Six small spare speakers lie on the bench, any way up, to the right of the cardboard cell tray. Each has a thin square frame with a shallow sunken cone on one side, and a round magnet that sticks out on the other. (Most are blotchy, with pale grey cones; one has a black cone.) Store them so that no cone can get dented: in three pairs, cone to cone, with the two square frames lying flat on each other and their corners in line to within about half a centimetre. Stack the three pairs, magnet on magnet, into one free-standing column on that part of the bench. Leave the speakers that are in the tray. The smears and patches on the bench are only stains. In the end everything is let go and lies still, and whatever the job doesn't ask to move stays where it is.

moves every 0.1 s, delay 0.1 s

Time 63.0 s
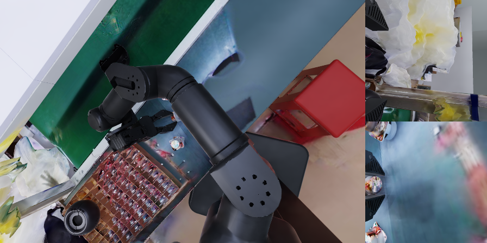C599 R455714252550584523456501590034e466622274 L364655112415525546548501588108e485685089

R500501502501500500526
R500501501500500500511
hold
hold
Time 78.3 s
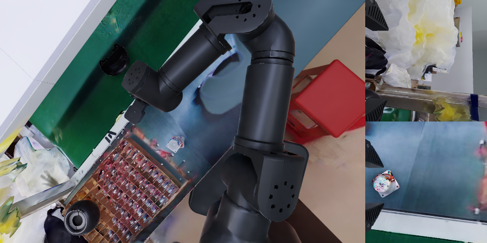C599 R448709277500600500417499556061e520609297 L364655112415525546548501588108e485685089

R502507500
R502506499
R500507499
R501508500
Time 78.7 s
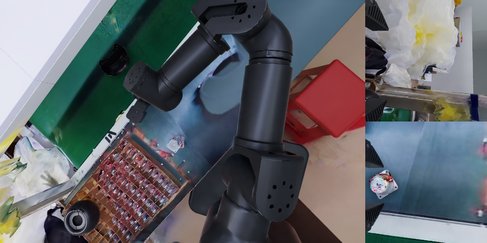C599 R448712277500600500417500556061e518609297 L364655112415525546548501588108e485685089

R501508500
R502508499
R501505500
R501502500
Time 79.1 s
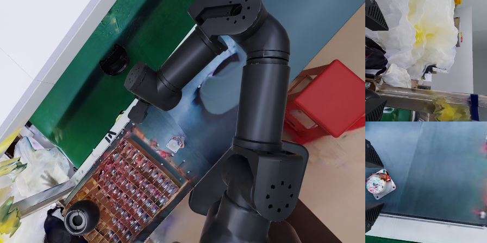C599 R448715277500600501417500556061e517609297 L364655112415525546548501588108e485685089

hold
hold
hold
R501500499500499500460
R501500499500499500460
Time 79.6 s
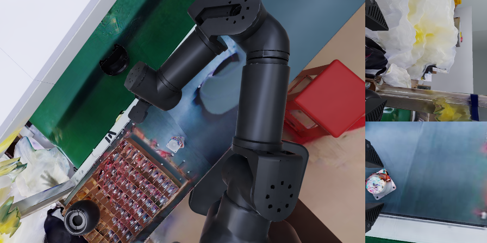C599 R448715277500600501417500556057e517609297 L364655112415525546548501588108e485685089

R500500499499500500460
R500500500499500500465
R500499500500500500466
R500500500500500500466
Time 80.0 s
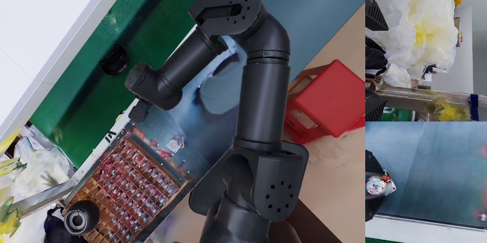C599 R449715277501600500417501555034e517609297 L364655112415525546548501588108e485685089

R500485497500503500490
R501470494500505500490
R503463476500509502490
R508464461500512502490
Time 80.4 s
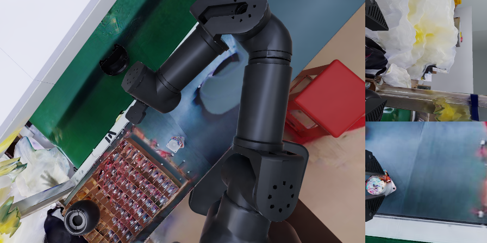C599 R451708274502600500421502561034e517608297 L364655112415525546548501588108e485685089

R509462456501511501490
R510459456501513501490
R513454453501515501490e474477495
R515448449501517500490e477473494
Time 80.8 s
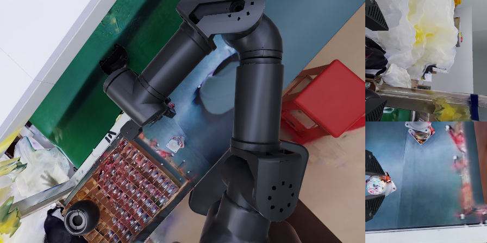C599 R454698260500600499431501572034e511602297 L364655112415525546548501588108e485685089

R517444442501518500490e479469492
R520443437501520500490e481466491
R519455447502518499490e484470492
R518471462503514498490e487477493
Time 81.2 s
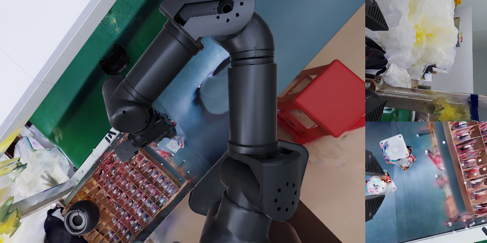C599 R458685242499600498444501583034e505596295 L364655112415525546548501588108e485685089

R513487477503509498490e491486495
R507497486501504500490
R504499490
R505499491500501500490
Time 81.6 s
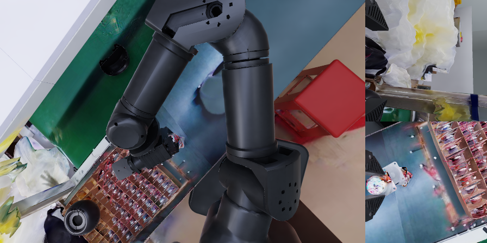C599 R462679232500600500454500589034e502590293 L364655112415525546548501588108e485685089

R503499493500502500490
R503500493
R503500493500501500490
R503499493501502500490
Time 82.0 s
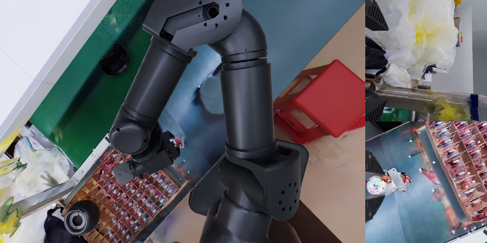C599 R463679230500600500456500590034e501589293 L364655112415525546548501588108e485685089

R502500496e497492497
R502500499
hold
hold
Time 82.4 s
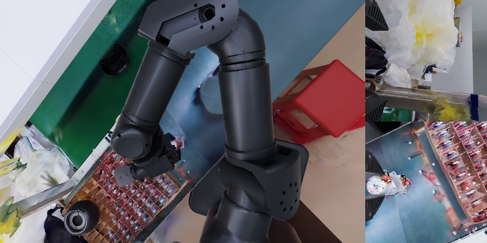C599 R464679228500600500458500591034e499587292 L364655112415525546548501588108e485685089

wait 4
R497505499
R495509498500499500490
R496507498
R498506499
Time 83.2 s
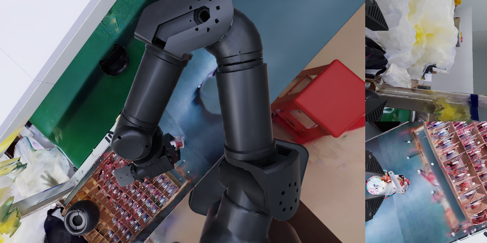C599 R463681228500600500457500590034e498587291 L364655112415525546548501588108e485685089

R497507499
R498508499500499499490
R499506500
R499506500
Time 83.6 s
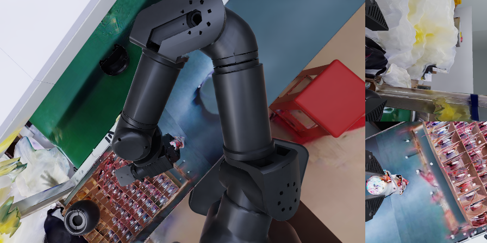C599 R462684228500600500456500590034e496588291 L364655112415525546548501588108e485685089

R499507500
R499506500
R500503500
hold
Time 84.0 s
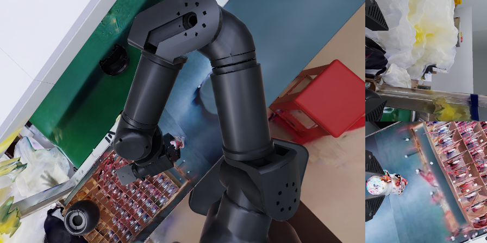C599 R462686228501600501456500590034e495589291 L364655112415525546548501588108e485685089

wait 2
R499501500500500500528
R499500500500500500528
R500500500500500500526
R500500500500500500512
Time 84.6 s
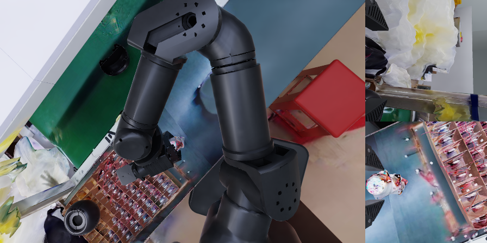C599 R462686228501600501456500590054e495589291 L364655112415525546548501588108e485685089

hold
hold
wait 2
R500486500
R500473500
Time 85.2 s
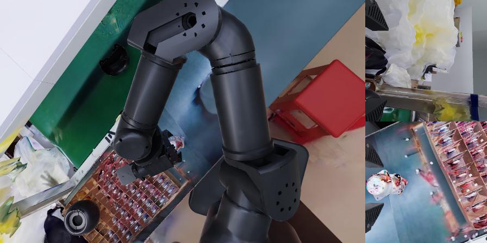C599 R463685228501600501456500590061e495588291 L364655112415525546548501588108e485685089

R495458500
R495449500
R493467501
R494489502
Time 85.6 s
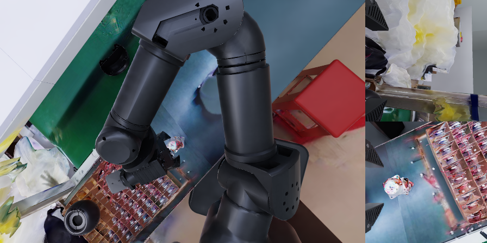C599 R463670227502600500456501590061e499582290 L364655112415525546548501588108e485685089

hold
hold
hold
hold
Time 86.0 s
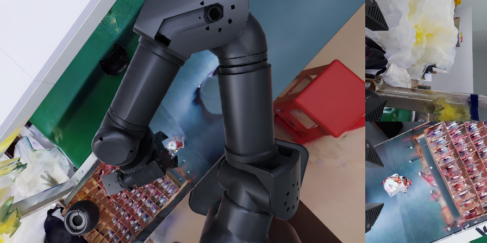C599 R462668227501600500456500590061e499581290 L364655112415525546548501588108e485685089

hold
hold
hold
hold
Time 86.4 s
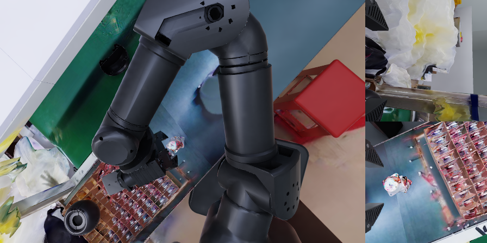C599 R462668228501600501456500590061e500581290 L364655112415525546548501588108e485685089

hold
hold
hold
hold
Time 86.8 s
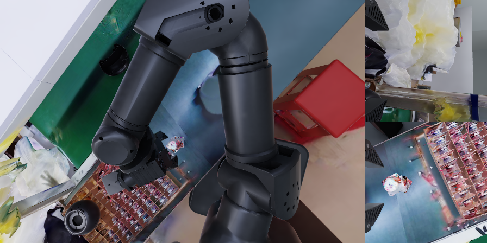C599 R462668228501600501456500590061e500581290 L364655112415525546548501588108e485685089

done
